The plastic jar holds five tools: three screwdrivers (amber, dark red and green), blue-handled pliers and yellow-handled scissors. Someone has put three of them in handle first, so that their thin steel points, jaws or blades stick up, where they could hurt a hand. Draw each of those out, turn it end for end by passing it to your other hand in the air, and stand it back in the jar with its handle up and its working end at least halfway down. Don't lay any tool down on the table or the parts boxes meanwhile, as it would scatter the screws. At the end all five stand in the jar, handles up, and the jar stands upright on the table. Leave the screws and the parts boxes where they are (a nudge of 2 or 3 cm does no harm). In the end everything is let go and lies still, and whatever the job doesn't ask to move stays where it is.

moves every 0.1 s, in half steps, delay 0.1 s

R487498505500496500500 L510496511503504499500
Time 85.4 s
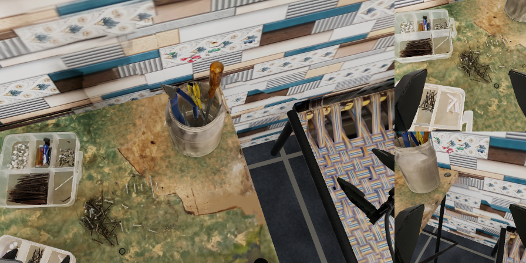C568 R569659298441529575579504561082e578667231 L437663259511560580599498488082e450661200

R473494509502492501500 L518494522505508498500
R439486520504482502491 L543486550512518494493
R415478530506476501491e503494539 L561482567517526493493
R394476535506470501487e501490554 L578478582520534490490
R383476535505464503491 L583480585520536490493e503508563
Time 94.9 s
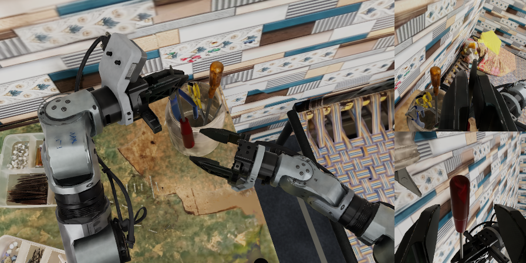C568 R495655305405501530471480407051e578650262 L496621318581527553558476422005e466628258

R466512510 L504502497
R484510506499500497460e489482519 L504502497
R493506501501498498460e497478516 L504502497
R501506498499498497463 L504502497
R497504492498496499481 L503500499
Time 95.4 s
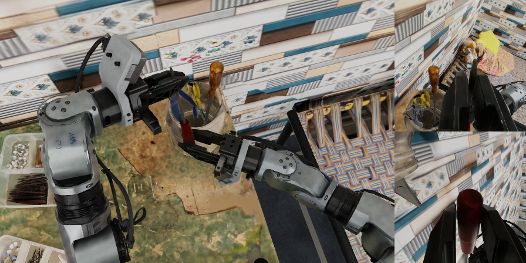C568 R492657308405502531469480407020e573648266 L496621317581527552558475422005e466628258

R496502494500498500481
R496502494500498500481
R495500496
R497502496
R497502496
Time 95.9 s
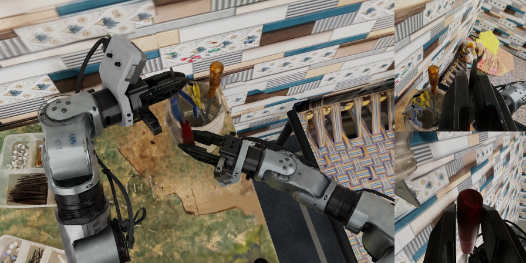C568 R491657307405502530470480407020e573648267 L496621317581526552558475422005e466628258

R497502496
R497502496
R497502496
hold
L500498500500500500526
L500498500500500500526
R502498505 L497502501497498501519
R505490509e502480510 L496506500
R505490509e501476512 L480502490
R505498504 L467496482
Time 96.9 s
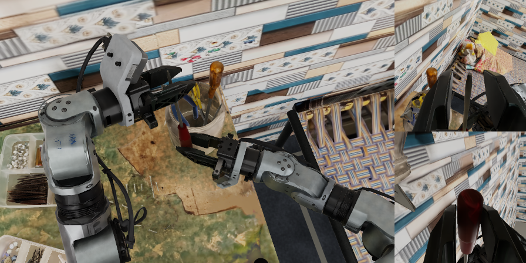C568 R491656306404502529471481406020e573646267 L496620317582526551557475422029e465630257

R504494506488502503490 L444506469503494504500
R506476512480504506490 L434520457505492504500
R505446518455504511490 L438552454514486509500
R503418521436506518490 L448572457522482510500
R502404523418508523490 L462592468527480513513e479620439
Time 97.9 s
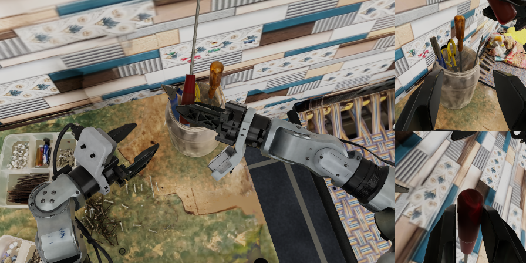C568 R492633313406507534477414455020e574634272 L479648305568523570573495431049e458660239

R509418531411514533490 L489504504505494504500
R508420530411514533490 L492508503
R507426532410516534490 L493506501
R507432532410516534490 L493508501
R507440532410516534490 L491508500
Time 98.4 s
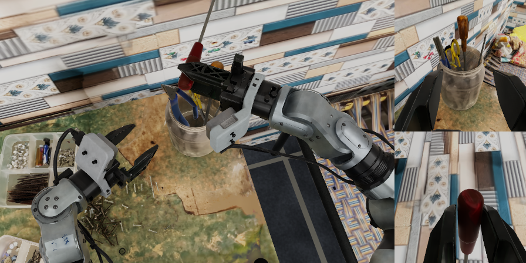C568 R493615320409509540502403526020e569629274 L479648305566521572574499433049e458662237

R508444530411516533490 L491510500
R508452530410516534490 L493508501
R508458530410518534490 L496504500
R508468530410518534490
R508472530413518533490
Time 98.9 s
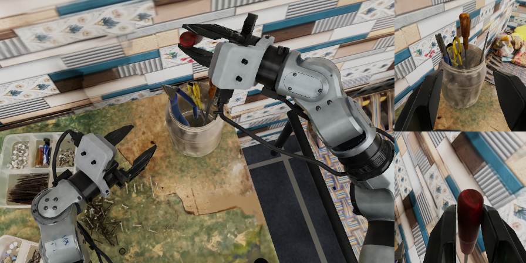C568 R494604326411510544528437572020e562624277 L478649305565522573575499434049e458662236

R507482528415518532490
R507486528418518532490
R507494519437514525490
R505498513454510518490
R503498504477504507490
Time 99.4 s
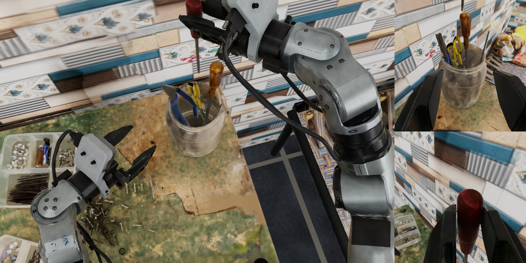C568 R495601332414514548549497587020e554616277 L478649305565522573575499434049e458662236

R497494496491500500490
R496492494
R495492493
R495490493
R495492491
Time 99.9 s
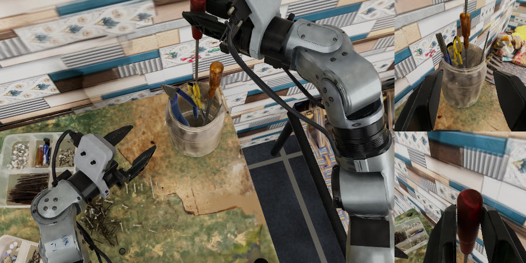C568 R495601333414515549550503587020e553615277 L478649305565522573575499434049e458662236

R496496494
R499498497
R499496497
hold
hold
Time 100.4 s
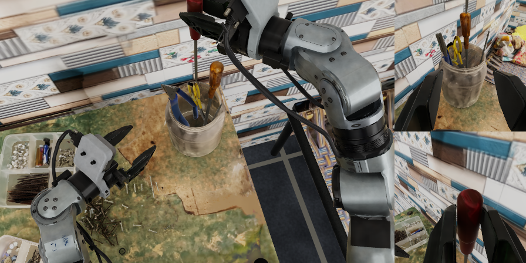C568 R495600332414516548549501587020e553615277 L478649305565522573575499434049e458662236

hold
R498510495502502501490
R497520492502504501490
R493540479504506502490
R488552470504510502490
R482562458505510503490
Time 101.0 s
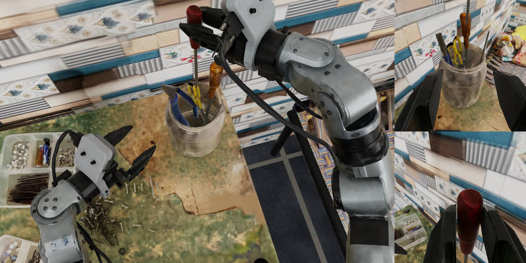C568 R494609330416517552553500585020e555623277 L478649305565522573575499434049e458662236

R481560456508510506490
R488562465511510505490
R491562473512508503490
R497564488513504500490
R498568495517502497490
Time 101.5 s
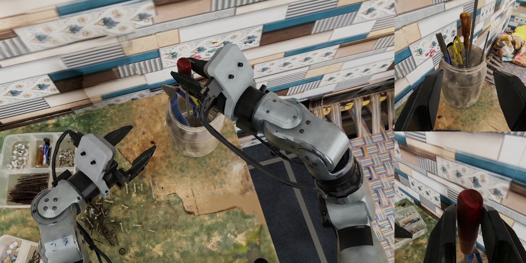C568 R491625322419514557557497582020e557641275 L478649305565522573575499434049e458662236

R500574500518502495490
R500574500518500495490
R497574501518500495490
R497576501518500495490
R499574502518500495490
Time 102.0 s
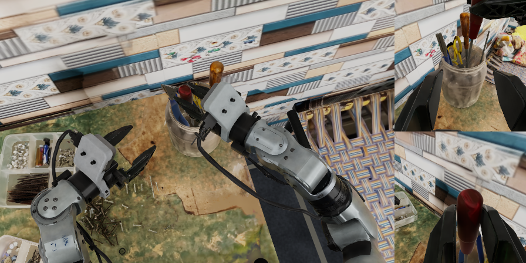C568 R491643322419512558556486581020e561652269 L478649305565522573575499434049e458662236

R501576503516500494490
R499564502515500496490
R499556502512500497490
R499548502511500496490
R502544501509502495490
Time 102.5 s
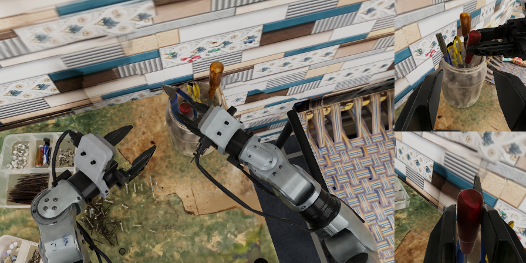C568 R491657323419509559555476580020e562658264 L478650305565522573575499434049e458662236

R502536501506502496490
R503526499
R502514501502500501516
R501508498502500501516
R501506498500500500514
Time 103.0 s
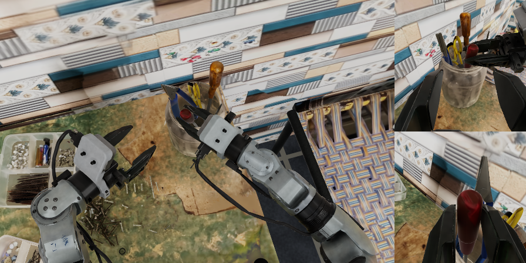C568 R491661323420508559555473579027e562660262 L478650305565522573575499434049e458662236

R501506498
R504504497
R505500494
R513478482
R523462471
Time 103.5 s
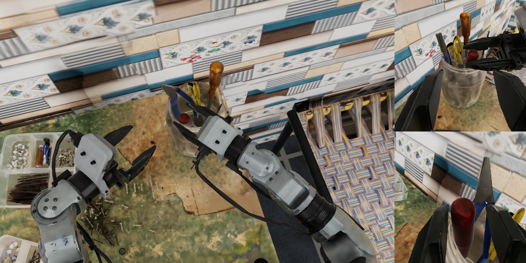C568 R491661322419509559555473579035e563660262 L478650305565522573575499434049e458662236

R533448463497504505500e532506480
R540444459495506511500e532508475
R561468474485514526500
R577492488477522538500
R581530506469528551506
